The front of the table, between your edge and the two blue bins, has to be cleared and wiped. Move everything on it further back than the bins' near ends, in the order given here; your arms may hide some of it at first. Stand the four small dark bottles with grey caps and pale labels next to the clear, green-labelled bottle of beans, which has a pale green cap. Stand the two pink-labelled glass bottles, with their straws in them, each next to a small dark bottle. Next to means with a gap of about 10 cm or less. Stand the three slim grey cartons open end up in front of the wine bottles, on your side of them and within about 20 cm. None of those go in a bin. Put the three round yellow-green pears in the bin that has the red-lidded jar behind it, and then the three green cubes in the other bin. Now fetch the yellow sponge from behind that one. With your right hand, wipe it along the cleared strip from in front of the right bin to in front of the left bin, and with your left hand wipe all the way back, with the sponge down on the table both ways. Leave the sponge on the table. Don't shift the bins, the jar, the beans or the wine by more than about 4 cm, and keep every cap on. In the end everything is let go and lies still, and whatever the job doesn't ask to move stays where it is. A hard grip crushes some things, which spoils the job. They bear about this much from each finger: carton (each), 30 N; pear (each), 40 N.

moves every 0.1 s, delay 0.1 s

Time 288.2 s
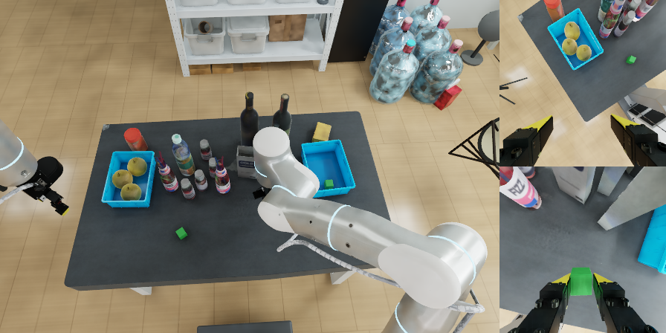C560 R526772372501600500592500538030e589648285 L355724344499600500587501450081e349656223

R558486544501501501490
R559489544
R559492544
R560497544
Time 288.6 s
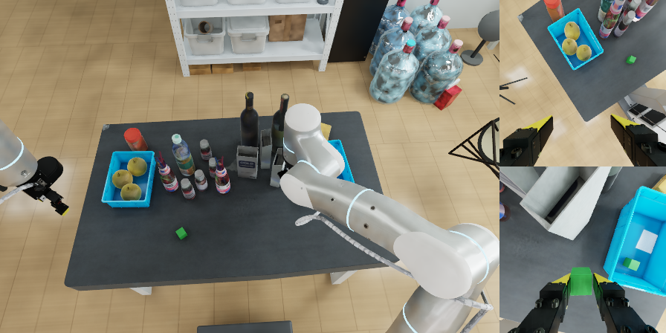C560 R547768389500600500592500539030e596652289 L355724344499600500587501450081e349656223

R560500544500502500490
R559511542
R556520542500501500490
R547538533
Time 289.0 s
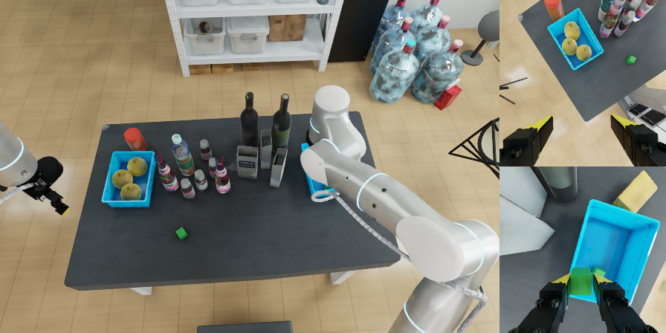C560 R569771406500600500591500540030e599659296 L355724344499600500587501450081e349656223

R538551526
R521555512
R509552503
R501538499
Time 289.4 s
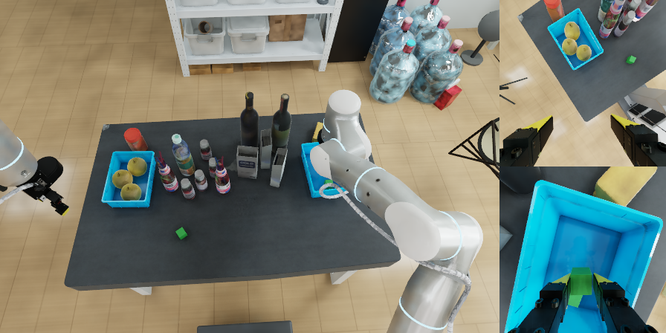C560 R578789414500600501592500539030e599667305 L355724344499600500587501450081e349656223

R500527497
R500513498
R500504499
hold
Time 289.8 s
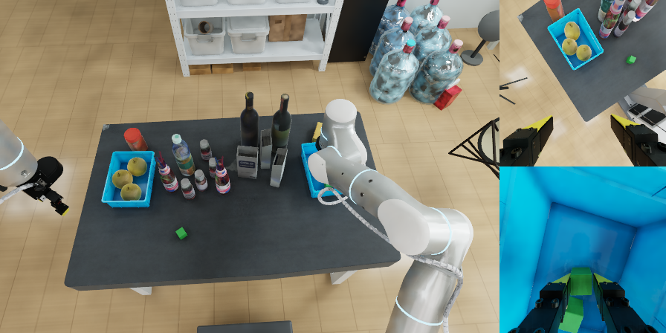C560 R579796413500600500592500539030e598671308 L355724344499600500587501450081e349656223

hold
R499499501501500500521
R499499501501500500521
R500487499500500500514
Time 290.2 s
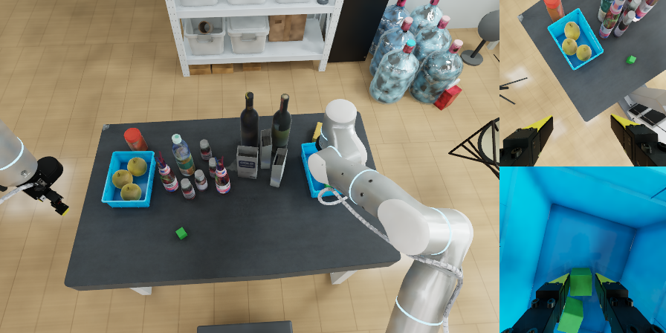C560 R578797413500600500592500539048e598670307 L355724344499600500587501450081e349656223

R499474500
R493455499501499501500
R487443496
R470445485502498501500
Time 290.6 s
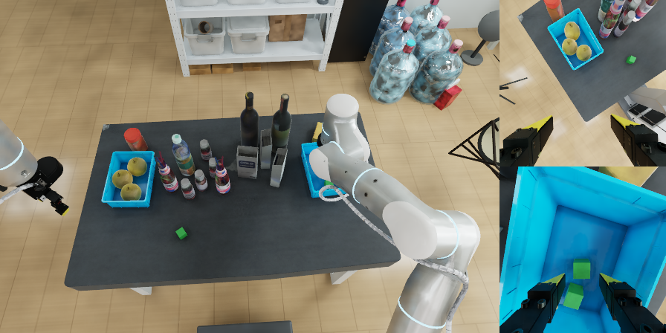C560 R578784411501600498592500539049e599665302 L355724344499600500587501450081e349656223

R455453474502497501500
R445471461501495501500
R441482457501495501500
R441494453500495500500
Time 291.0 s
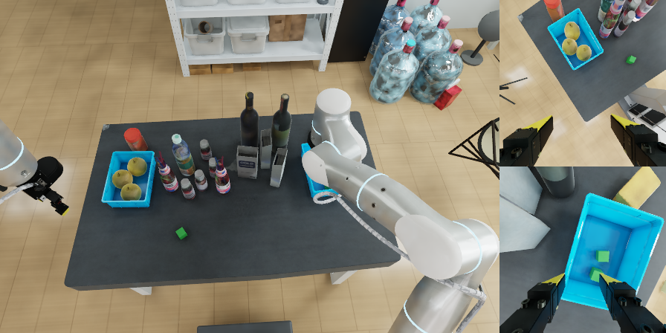C560 R561771398500600500591500541049e599655293 L355724344499600500587501450081e349656223

R440499454500495500500
R439503455500495500500
R438504457500495500500
R436506461500495500500
